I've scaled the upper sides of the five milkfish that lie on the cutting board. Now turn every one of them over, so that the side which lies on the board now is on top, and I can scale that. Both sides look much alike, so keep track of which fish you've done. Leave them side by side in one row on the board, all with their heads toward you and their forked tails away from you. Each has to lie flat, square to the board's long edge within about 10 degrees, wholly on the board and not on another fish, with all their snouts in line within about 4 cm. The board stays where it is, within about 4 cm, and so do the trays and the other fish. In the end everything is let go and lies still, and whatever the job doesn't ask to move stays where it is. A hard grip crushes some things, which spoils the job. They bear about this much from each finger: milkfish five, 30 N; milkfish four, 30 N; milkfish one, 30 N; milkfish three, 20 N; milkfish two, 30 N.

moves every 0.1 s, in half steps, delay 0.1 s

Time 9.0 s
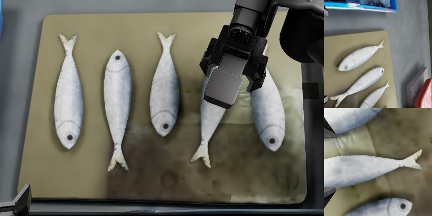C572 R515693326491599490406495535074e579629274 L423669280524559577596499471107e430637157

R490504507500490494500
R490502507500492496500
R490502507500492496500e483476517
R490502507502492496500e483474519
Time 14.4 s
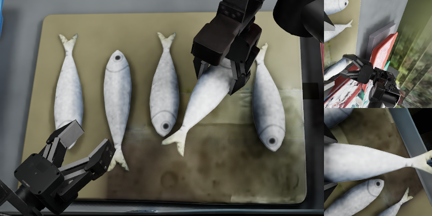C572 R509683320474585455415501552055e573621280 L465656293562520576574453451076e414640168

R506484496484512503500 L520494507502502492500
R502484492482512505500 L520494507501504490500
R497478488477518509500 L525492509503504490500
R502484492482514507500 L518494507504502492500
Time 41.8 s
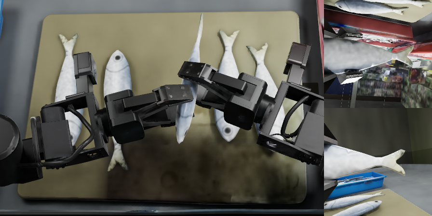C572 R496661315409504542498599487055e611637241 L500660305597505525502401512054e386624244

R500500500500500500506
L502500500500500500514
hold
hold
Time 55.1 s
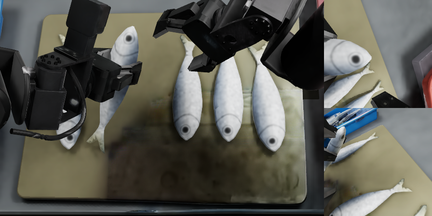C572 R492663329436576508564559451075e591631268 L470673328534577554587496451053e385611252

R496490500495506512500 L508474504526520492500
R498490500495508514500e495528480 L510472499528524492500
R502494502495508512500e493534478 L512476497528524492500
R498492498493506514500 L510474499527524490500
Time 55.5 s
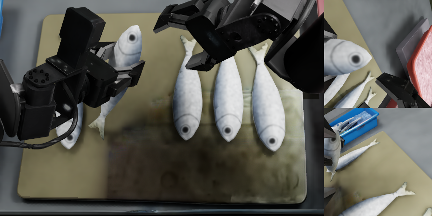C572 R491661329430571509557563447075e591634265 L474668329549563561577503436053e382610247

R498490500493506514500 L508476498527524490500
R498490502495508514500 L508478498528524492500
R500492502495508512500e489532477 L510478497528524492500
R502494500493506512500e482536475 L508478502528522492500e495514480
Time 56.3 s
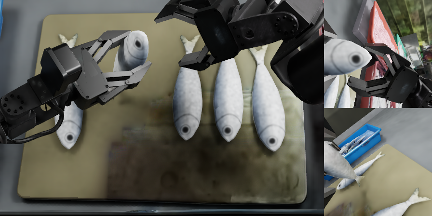C572 R490656330419557511538567437075e588643259 L480657327578529555549526417053e380613240

R498492500495508514500e474536473 L508482504528524492500
R496492498493506516500 L510480503528524492500
R500492502493506514500 L510478505529522490500
R500492502495508514500 L510478505529524490500
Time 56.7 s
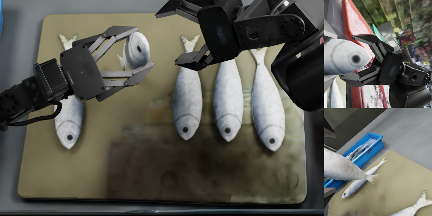C572 R490654330414549513529568433075e585648255 L483653326589513544536540416053e383618243

R500494502495508514500e477528475 L510478505529524490500
R498494500495506512500e470530474 L508476508529522490500
R498492500493506514500 L508478506528522492500
R502498500494506508500 L504486508518512495500
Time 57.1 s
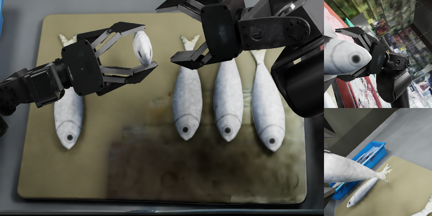C572 R489652331411542516519568429075e581651251 L486650324596500527523555420053e389624248

R494502500 L503486512514508495500
R486504503498502504500 L502482508516510495500
R482506503 L504482508516510495500
R486508503e480508495 L502484508514510495500e527522516
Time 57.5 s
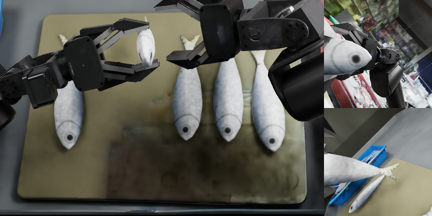C572 R487652331410540517516567428075e579653251 L487648324598495519518562423053e393628252

R486506501e482508497 L502486508512506495500e521518511
R488506501 L501488510508502496500
R492508502 L498492508
R492508502 L498490508506502498500
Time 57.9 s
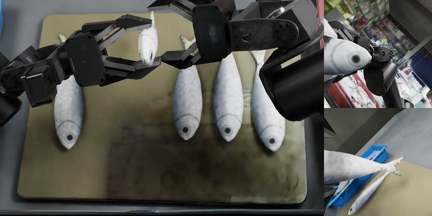C572 R485653332410540517516567428075e577653251 L488647325599492515516565426053e397631255

R492504502 L498488506506502498500
R490504501 L500488508506502498500
R492504500 L498488506
R492504500 L498488508
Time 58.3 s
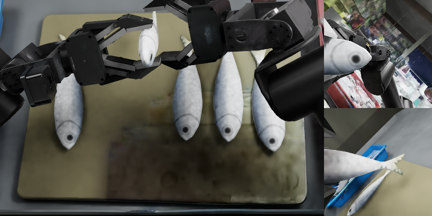C572 R483654332410540517516567428075e576653251 L488647324599491512515567427053e398631256

R492504502 L498490508
R490504503 L498490506
R490504503 L498490506
R492504500e506496506 L498492506
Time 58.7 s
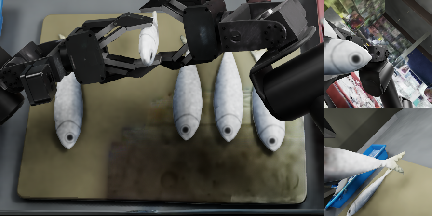C572 R481655332410540517516567428075e575653252 L488646325599491512515567428053e399631256

R494504500e508494506 L498496504
R496506502
R498504502
hold
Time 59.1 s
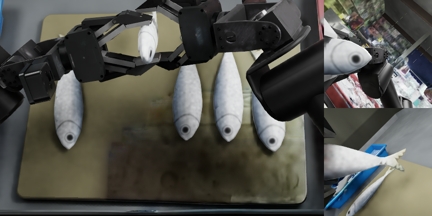C572 R480655332410539517516567428075e575652252 L488645325599490512516568428053e399631256

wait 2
R500500502500502502495
R500500500500500502495
R500502498500500500490
R500502500500500500490
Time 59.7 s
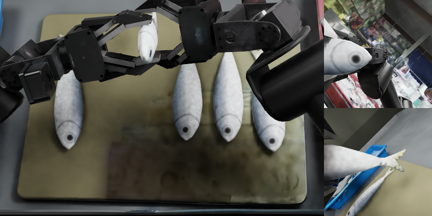C572 R480655333410539517515568428069e575652252 L488645325599491512516568428053e399631256

R500502500500500500490
R500500500500500500490
R500500500500500500490
R500500500500500500490
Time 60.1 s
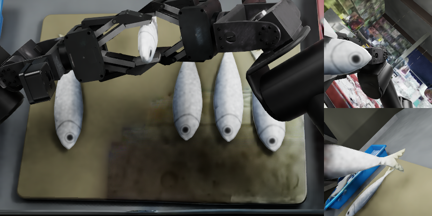C572 R480655333410539518515568428055e575652252 L488646325599491512516568428053e399631256

R500500498500500500490
R500502498500500500490
R500502498500500500490
R500502498500500500495
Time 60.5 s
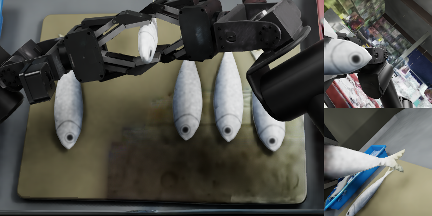C572 R480655333410539518515568428052e575653252 L488646325599491512515568428053e399631256

R500500498500500500495
R498500498500500500495 L500500500500502500514
R498502500500500500505
hold
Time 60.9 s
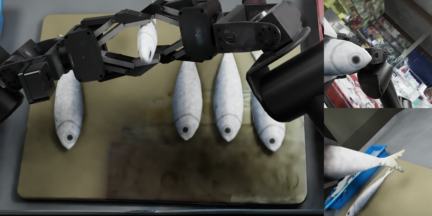C572 R480655332410539517515568428052e575653252 L488645325599490512515568428063e399631256

L500502498500500500495
hold
hold
R504496500 L492502498500500500513
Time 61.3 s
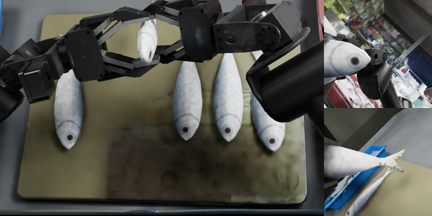C572 R480655333410539518515568428052e575653252 L488645325599490512515568428060e399631256

R508494498 L484502497500500500514
R512498497502498496500 L474506498500500502510
R512502497504496492500 L470508496
R510502499506496492500 L468508496
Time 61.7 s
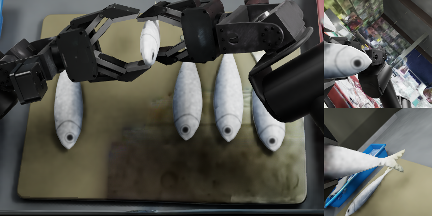C572 R482656332411542517518567428052e576652252 L483645325599490512516568428073e398631256

R506496500506498494500 L478508495
R502504500507496488500 L478508497
R498512500509492483500 L474508496
R496514500511492481500 L468508496
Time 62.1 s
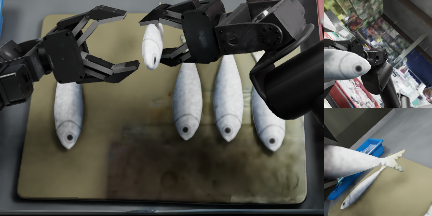C572 R482658331414548515526569432052e578651254 L478645325599490512516568429073e396630255

R500510502507494486500 L478508495
R498512500509492483500e511480523 L482506497
R496522500513490475500e510474529 L482504497
R496516500511492479500 L484506499
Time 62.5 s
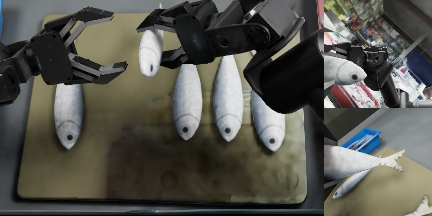C572 R482662331421559514540568439052e578648258 L474645324599490512516568428073e395629254

R496516500511490479500 L486506497
R498522502514488473500 L482504497
R496514502513492479500 L484504497
R492514500511492479500 L486504497
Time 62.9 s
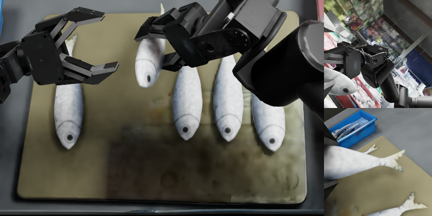C572 R481666331430570515554565447052e578644262 L471644324599490512516568428073e395629253

R494522498513488475500 L482502497
R492514498511490481500e499476524 L484504497e497508490
R494514500511492479500e499474524 L484504499e497508490
R498520502514490473500 L484502499
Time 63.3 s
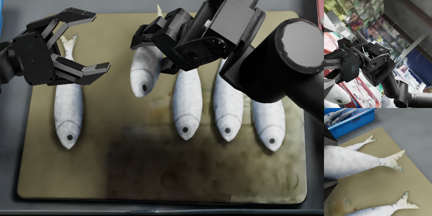C572 R480671330441579516568559456052e576641266 L468644324599490512515568428073e394629252

R494514502511490479500 L488502499
R492516500511490479500 L484502497
R496522502515490475500 L480502497
R494516498511490481500e493474522 L484504497
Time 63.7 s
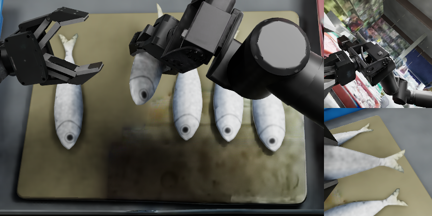C572 R480676330454587520580550466052e574637270 L465643324599490512516568428073e394629252

R494514498511490479500e491470525 L486506497
R498520504514490471500 L482504497
R494516500511492479500 L484504497
R492516500511490481500 L486504497
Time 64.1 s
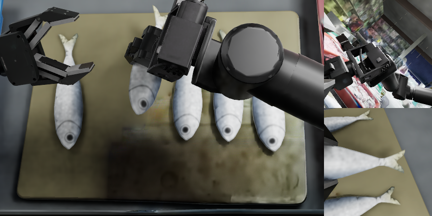C572 R478680329467591523589539475052e571633274 L462643324599490512516568428073e393629251

R496522502514490473500e477472523 L484504497
R492514498511490479500e481470523 L486504497e499508490
R496514502513490479500 L488504499e499510490
R498520506514490473500 L490502499
